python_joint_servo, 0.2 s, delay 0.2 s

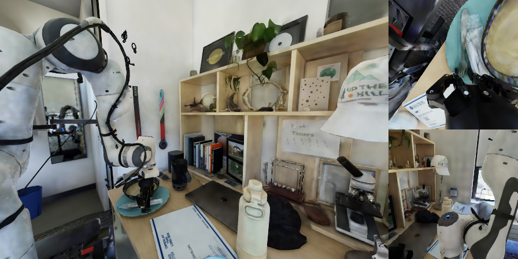R joints 0 14 17 -150 -18 156 82, 377 130 27, -10 -8 -99, 75 64 -13, 36. Camera 161 -484 482, 65 75 -12, 76 -65 -1
arm.servo_j([0.001, 0.241, 0.296, -2.610, -0.321, 2.715, 1.433])
arm.gripper.move(0.036)

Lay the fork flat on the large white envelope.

arm.servo_j([-0.002, 0.232, 0.299, -2.613, -0.316, 2.712, 1.428])
arm.gripper.move(0.000)
